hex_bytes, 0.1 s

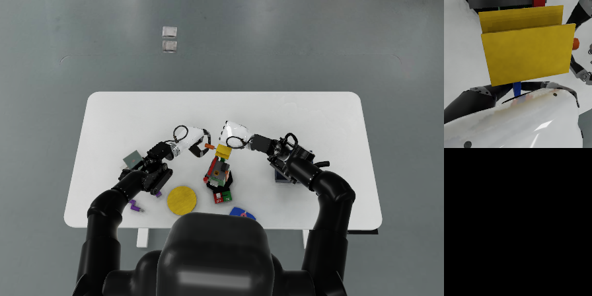R 9 1110 502, -16 97 16, -88 -22 42, 6, tips -20 120 199, -21 156 219, -32 110 174, -53 115 167, -72 125 156. L -69 1124 493, 73 68 -11, 31 -18 93, 13, tips 30 117 189, 33 168 199, 39 126 149, 60 131 142, 82 135 135. Camera 1221, -2 92 40, 100 2 0

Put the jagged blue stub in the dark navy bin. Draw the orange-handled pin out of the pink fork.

7BF806802800800800FFF80080080080080080080080080080080080080080080081F8047E0800800800FFF800800800800800800800800800800800800800800800
